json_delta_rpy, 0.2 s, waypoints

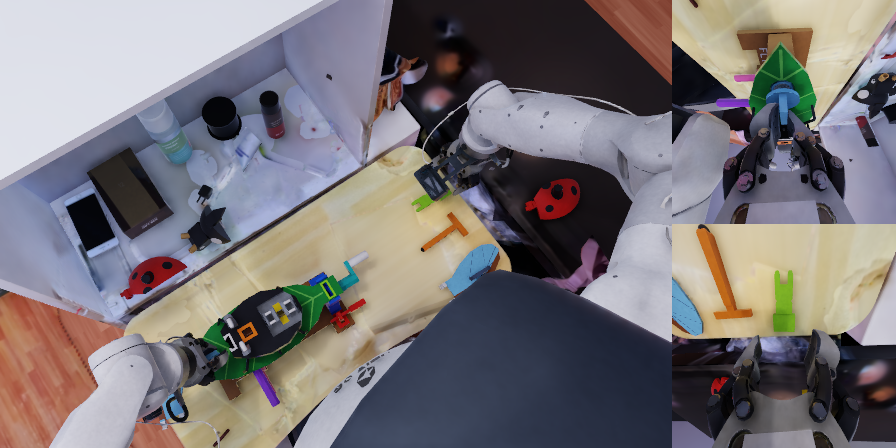R 361 -414 40, 0 23 -97, 100 -5 -1, 61. L 315 178 137, 2 -32 -95, 100 -4 3, 8. Camera 131 39 1150, 25 -17 -95, -57 -82 0

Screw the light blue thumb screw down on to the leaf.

{"right": {"position": {"x": 0.0, "y": -0.1, "z": 0.1}, "rotation": {"roll": 0.0, "pitch": 0.1, "yaw": 0.0}, "grip": 0.49}, "left": {"position": {"x": -0.9, "y": 1.1, "z": -6.1}, "rotation": {"roll": 0.1, "pitch": 0.1, "yaw": -0.1}, "grip": 0.00}}
